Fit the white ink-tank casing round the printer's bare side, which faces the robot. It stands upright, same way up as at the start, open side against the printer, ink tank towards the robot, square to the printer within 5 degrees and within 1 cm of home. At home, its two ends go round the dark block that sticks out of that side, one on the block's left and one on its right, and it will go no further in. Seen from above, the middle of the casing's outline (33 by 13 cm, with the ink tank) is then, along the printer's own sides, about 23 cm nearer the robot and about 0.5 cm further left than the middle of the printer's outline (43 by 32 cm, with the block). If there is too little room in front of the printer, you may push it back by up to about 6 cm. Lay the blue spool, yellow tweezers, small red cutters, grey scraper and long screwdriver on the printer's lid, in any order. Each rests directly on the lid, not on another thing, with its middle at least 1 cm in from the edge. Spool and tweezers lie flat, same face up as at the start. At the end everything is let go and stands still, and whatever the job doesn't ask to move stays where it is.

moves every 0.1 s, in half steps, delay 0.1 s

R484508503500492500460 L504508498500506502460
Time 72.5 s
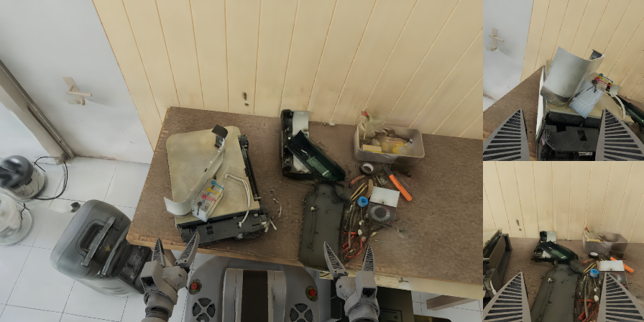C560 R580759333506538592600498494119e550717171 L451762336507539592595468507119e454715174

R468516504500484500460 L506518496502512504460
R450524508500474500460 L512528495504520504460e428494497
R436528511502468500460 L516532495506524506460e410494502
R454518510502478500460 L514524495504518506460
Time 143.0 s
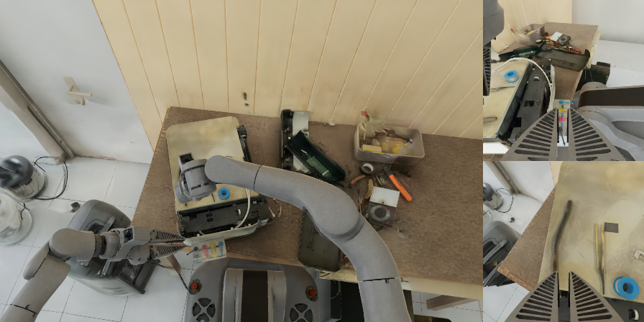C560 R456765375481594529593508536015e550679320 L455763331575563521523504403014e380682232

R568506493504484492500e557458509
R582506494504482490500e566448507
R554494499504488494500
R554496495504488494500
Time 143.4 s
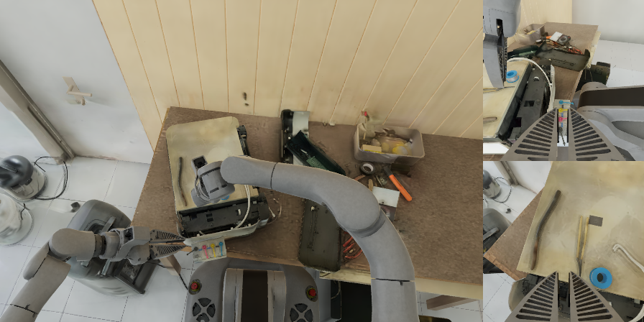C560 R468766374483594529590503544015e560673321 L455763331575563521523504403014e380682232

R570504491502484492500
R582506490502484490500e554458495
R556504495502490492500e534458494
R552496498504488494500
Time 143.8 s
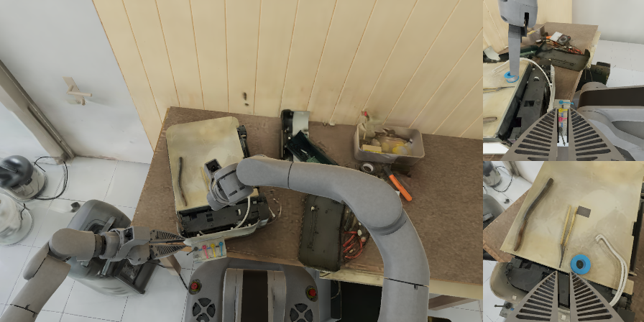C560 R480766372485595528585498552015e570667321 L455763331575563521523504403014e380682232

R566500493504484492500
R584506488502482490500
R558504491500488494500
R558504491500490494500
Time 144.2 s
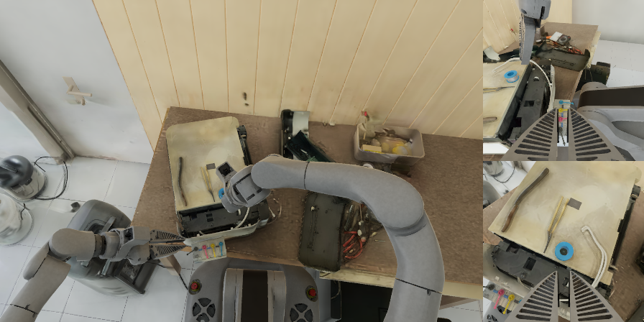C560 R491766370486595529579493560015e578663320 L455763331575563521523504403014e380682232

R570504491502486490500e541478486
R582506488502482490500e549480484
R556502491502488494500
R558504489500490492500
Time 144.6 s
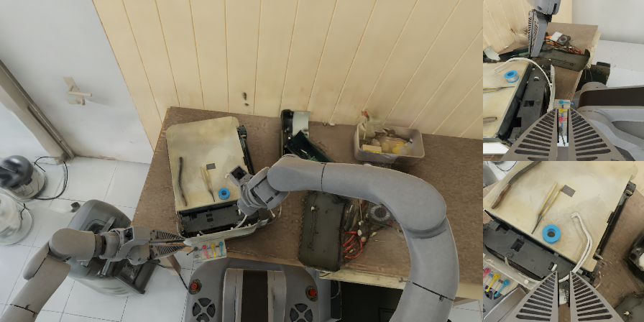C560 R503766368488595529573489567015e586660317 L455763331575563521523504403014e380682232

R570504489502486490500
R584506488502484490500
R558506489500488494500
R558506489500488494500
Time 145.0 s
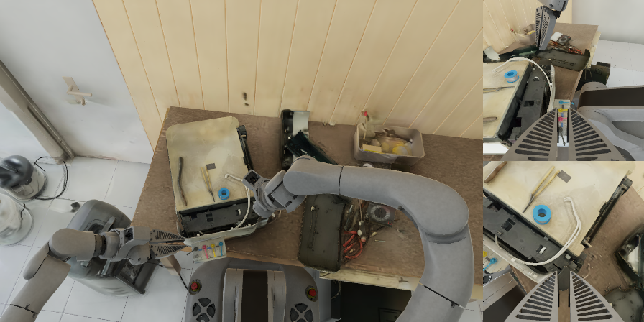C560 R514766367490595529566485574015e594659314 L455763331575563521523504403014e380682232

R571506487502486492500
R583508484502484490500e557520473
R557506487500490492500e537520482
R555512483498490494500
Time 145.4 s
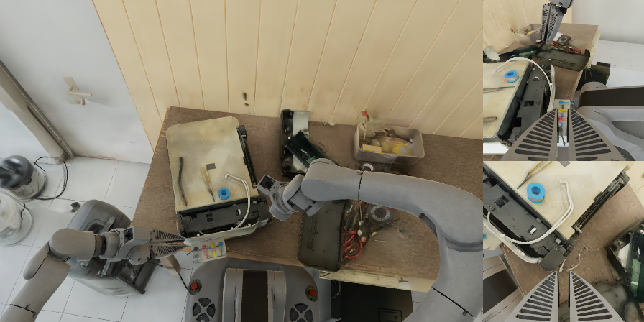C560 R526766365491595530558480579015e603660310 L455763331575563521523504403014e380682232

R567514483500486492500
R579514480500484490500
R555510485500490494500
R557512485500490494500
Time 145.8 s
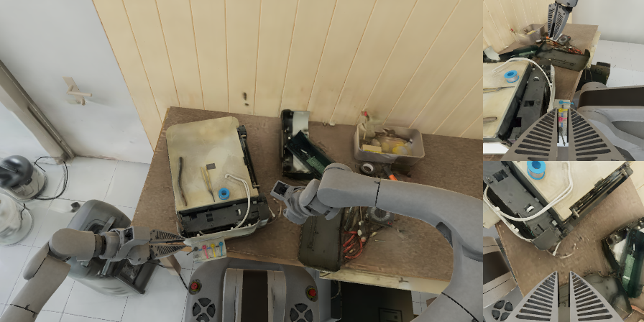C560 R537767363493595531549477584015e611663305 L455763331575563521523504403014e380682232

R569514485500486492500
R581516480500486490500e544502456
R557512483500492492500e529490469
R546504490500492494500
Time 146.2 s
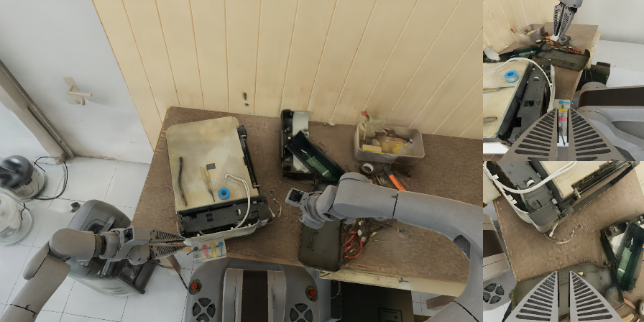C560 R550770361495595530540474588015e619665298 L455763331575563521523504403014e380682232

R552508494502488494500
R563514487500488494500
R563514483500488494500
R563514485502490492500
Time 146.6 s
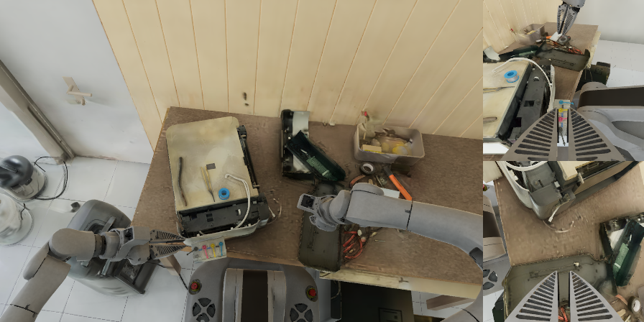C560 R559772359496595531531471591015e624665291 L455763331575563521523504403014e380682232

R559514485502490494500e528496451
R557514487500488494500e526494449
R552504496502488494500
R554508493502488494500
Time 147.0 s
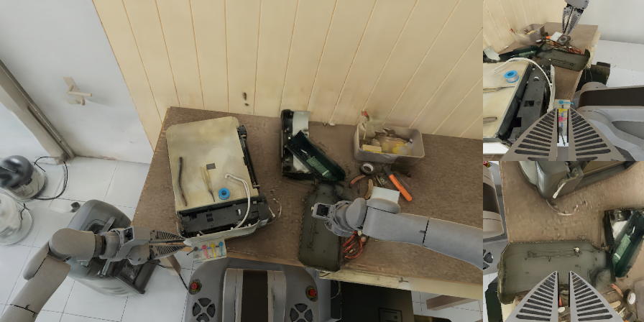C560 R572775357498595532522470593015e630666281 L455763331575563521523504403014e380682232

R554512489502488496500
R552510494504488496500
R552508496504488496500
R548514496502488496500
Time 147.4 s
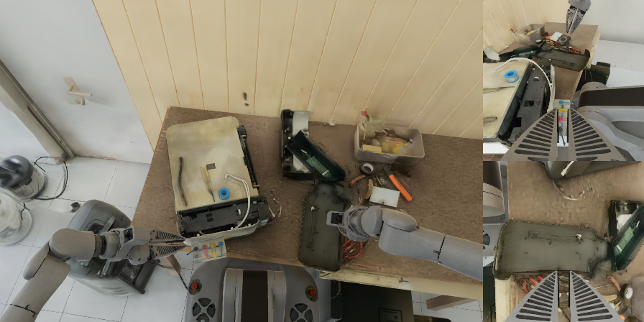C560 R583779354499595532512468594015e634667270 L455763331575563521523504403014e380682232

R546518500504490496500
R548524500504490494500
R548526498502490494500
R536542500502494496500
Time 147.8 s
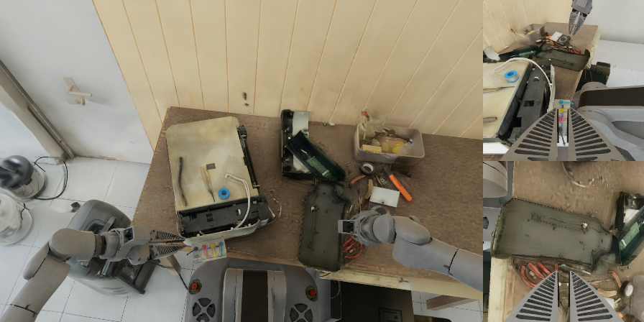C560 R593784353500594534503466594015e636669261 L455763331575563521523504403014e380682232

R520556497500498500500e501540488
R514562489e500530498
R511556487498498500500
R510540490
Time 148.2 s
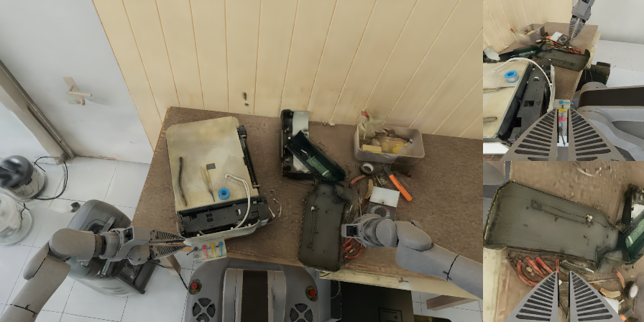C560 R596792354500594535501465594015e637675259 L455763331575563521523504403014e380682232

R508532492
R506530494
R504528496
R504526492
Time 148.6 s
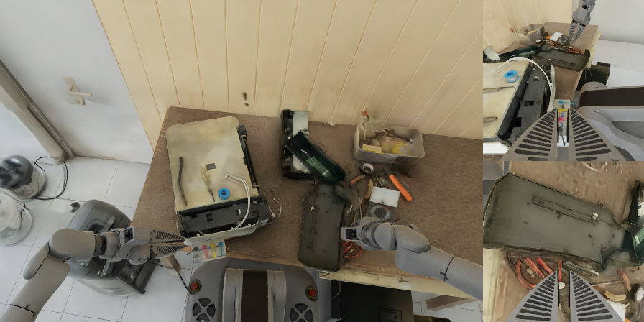C560 R597797354500593536500464593015e637677260 L455763331575563521523504403014e380682232

R504524490
R502520492
R502518494
R504518492
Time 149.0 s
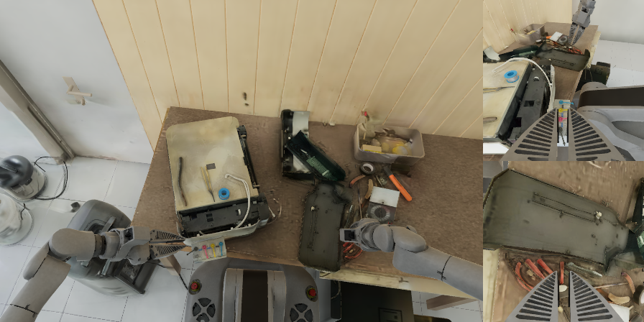C560 R597800354500593535500465593015e637677261 L455763331575563521523504403014e380682232

R504518492
R502512496
R502508494
R502506494
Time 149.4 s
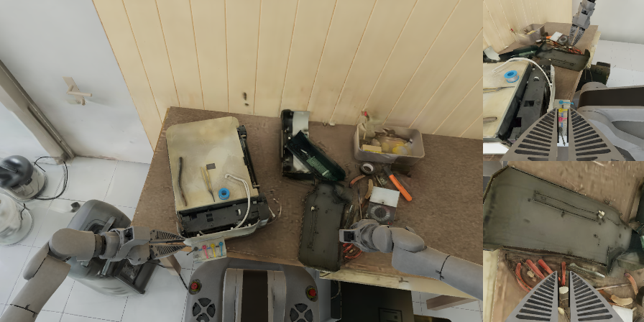C560 R597802354500594535500465594015e637678262 L455763331575563521523504403014e380682232

R502506494
R502506494
R502504494
R502504496
R502502496
R502502498
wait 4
R502520508
R507540520
R505552518
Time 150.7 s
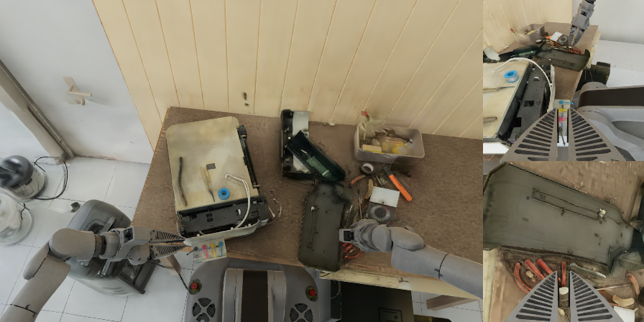C560 R598804355500594535500465594015e636678264 L455763331575563521523504403014e380682232

R500554508
R498540504
R498528502
R498516504
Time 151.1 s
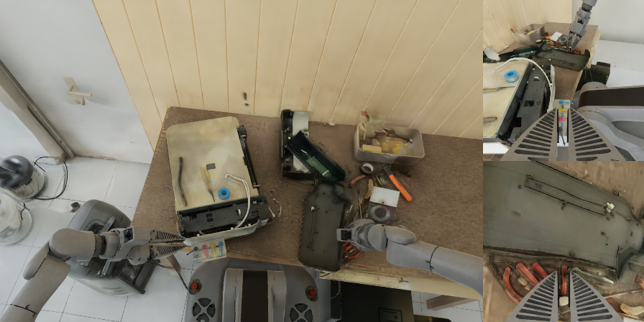C560 R598813357500594534500466594015e635680270 L455763331575563521523504403014e380682232

R498510506
R498504506
R496502506
R496500504500500500484
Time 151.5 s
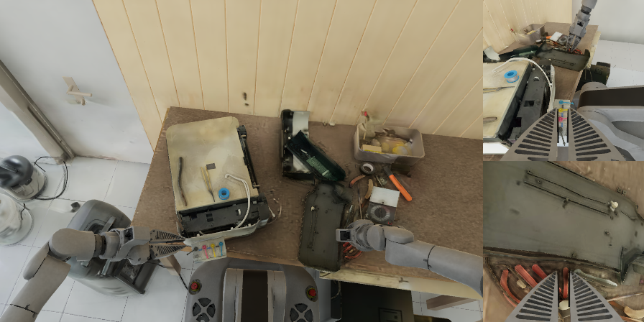C560 R599815358500594534500466594015e634681272 L455763331575563521523504403014e380682232

R498498502500500500484
R500502498500500500495
R500500498500500500495
R500500498500500500495
R498498498
R496496498
R494482498
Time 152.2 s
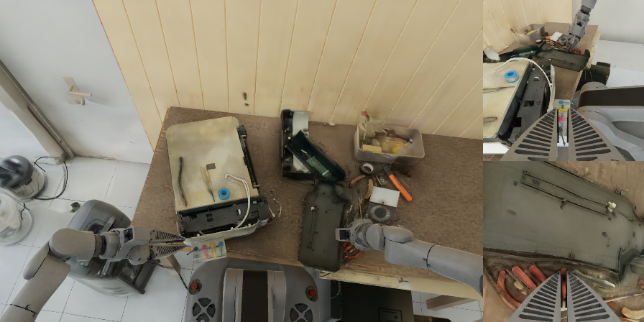C560 R598815358500594535500465594006e634681272 L455763331575563521523504403014e380682232

R496466500
R496442506
R498424510
R501444514
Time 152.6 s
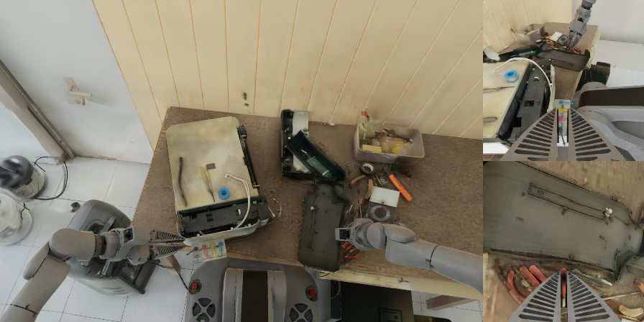C560 R596808356500594533500467594006e635679270 L455763331575563521523504403014e380682232

R503472516
R504492508
R504496504
R504496504
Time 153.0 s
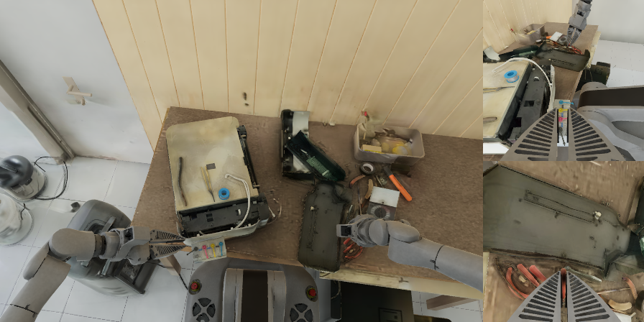C560 R596803358500594534500466594006e635677268 L455763331575563521523504403014e380682232

R502496504
hold
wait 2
R498476500
R496450502
